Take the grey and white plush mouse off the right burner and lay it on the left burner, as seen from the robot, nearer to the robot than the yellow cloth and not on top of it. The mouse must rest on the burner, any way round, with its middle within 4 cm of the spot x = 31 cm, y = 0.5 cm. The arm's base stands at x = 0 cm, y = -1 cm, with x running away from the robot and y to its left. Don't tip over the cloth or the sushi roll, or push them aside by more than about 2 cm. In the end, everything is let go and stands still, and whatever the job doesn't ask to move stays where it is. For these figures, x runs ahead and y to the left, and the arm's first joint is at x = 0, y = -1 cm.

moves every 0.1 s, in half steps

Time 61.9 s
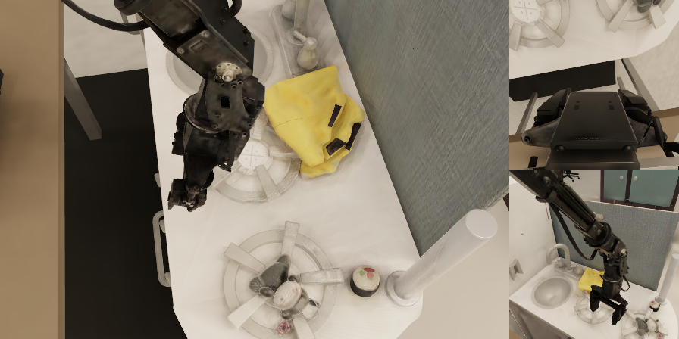C562 R484602301469595492497507600056

R519504484502516494500
R537508469503532490500
R564520447501556480500
R576534433501570477500
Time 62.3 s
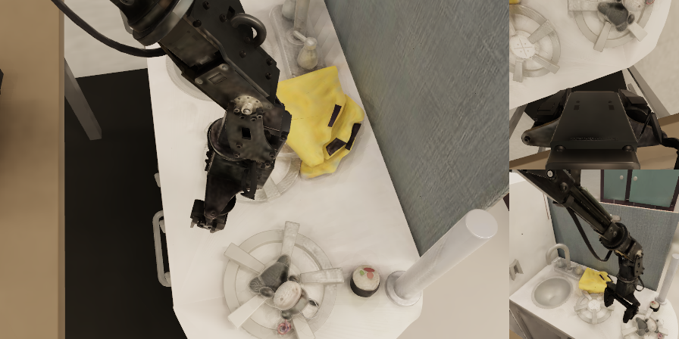C562 R494603295479598499523506597056

R577546426498574477500
R575554425497576479500
R562556440497564482500
R549556450495554485500
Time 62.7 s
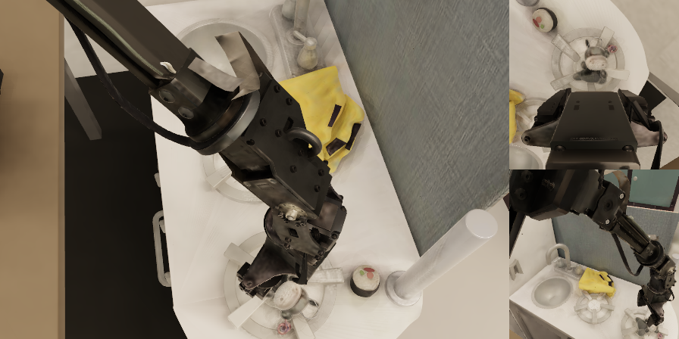C562 R509612281496600501567502575056

R530544468497538492500
R517532480498522496500
R509518489500510497500
R504510493
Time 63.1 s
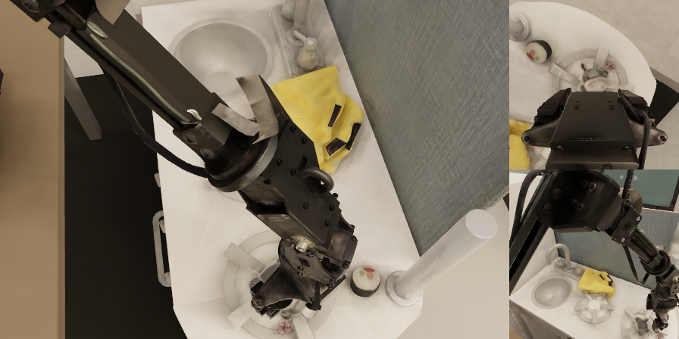C562 R512616278500600500576500565056

R503506497
R501506498
R501506498
R501506498
R500504497
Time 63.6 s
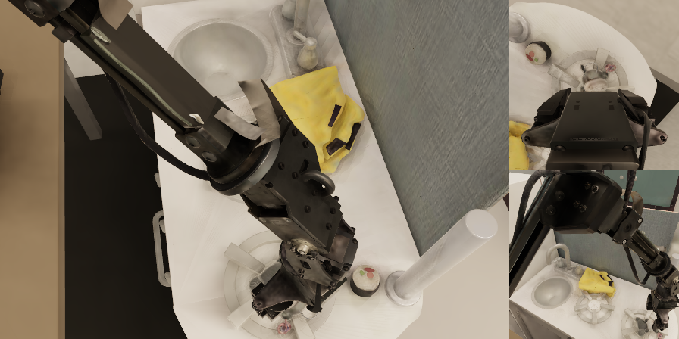C562 R513617278500600500576500564056

hold
hold
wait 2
R502520501
R500540500
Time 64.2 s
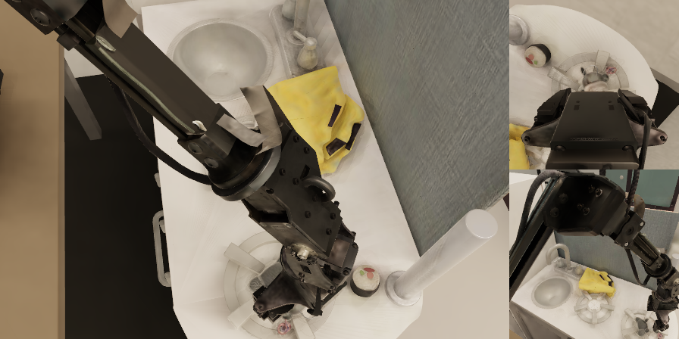C562 R513619277500600500577500564056

R496552502
R496550502
R497538500
R497526500
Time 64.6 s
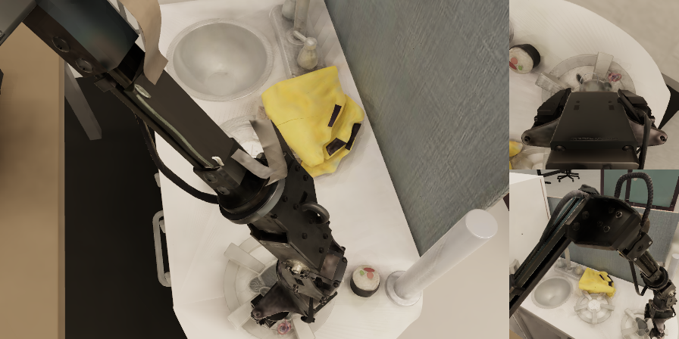C562 R513627277500600500577500564056

R498510499500502500460
R500504500500500500460
R500500500500500500460
R501500498500500500470
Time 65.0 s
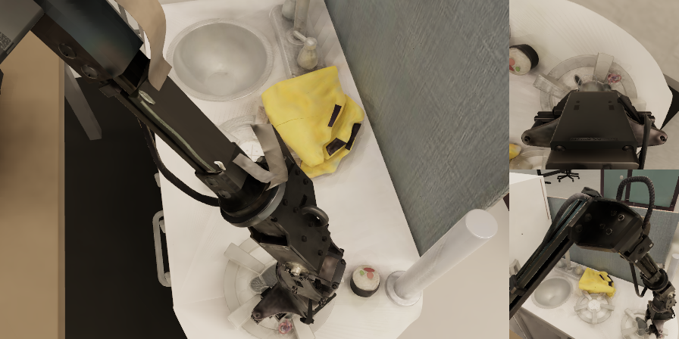C562 R513628277500600500577500564031

R500500500500500500470
R498500499500500500470
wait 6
R499482507
R498462511
R490448542
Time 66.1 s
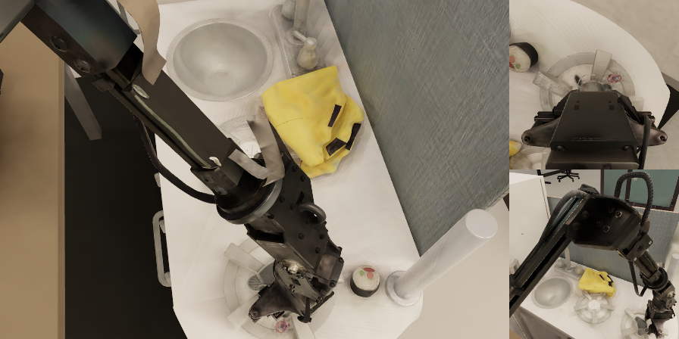C562 R511626278500600501578500563031

R488436569
R482446598
R479460622
R477482631498494499490
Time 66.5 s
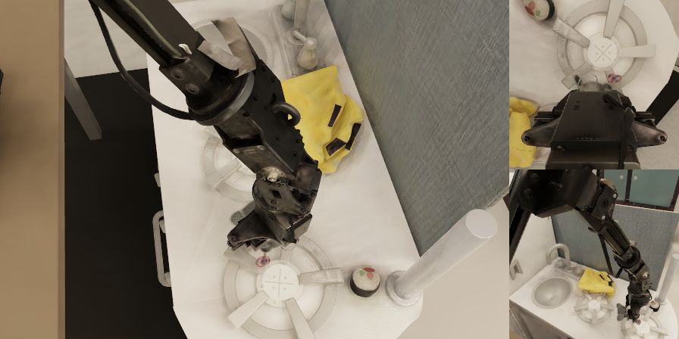C562 R506618295499600501580501560031

R477494631500492497490
R476514617501492498490
R478528605500492500490
R483538572500494500490
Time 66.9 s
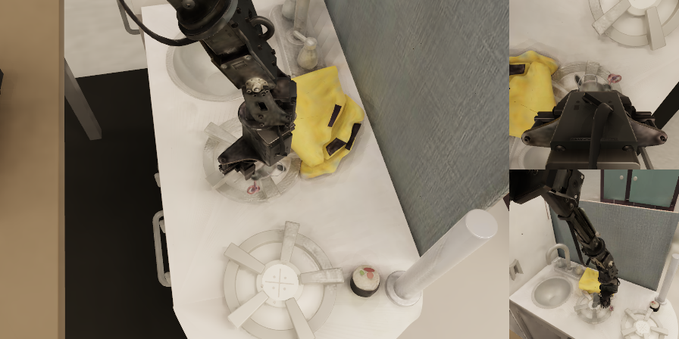C562 R504621316502600501579498562031

R484546549499494502490
R486538525
R491526511
R496512505
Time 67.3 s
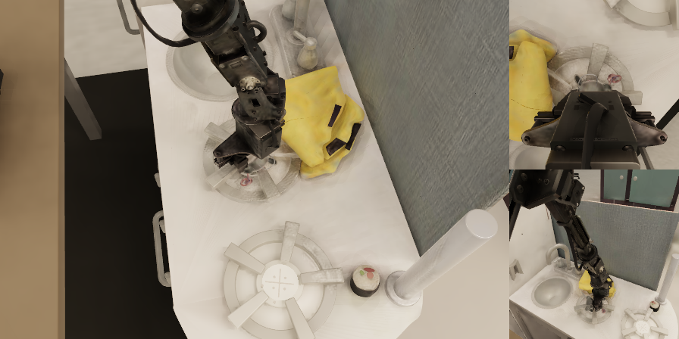C562 R502627320501600501578499562031

R497504503
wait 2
R499500504
R499500504
hold
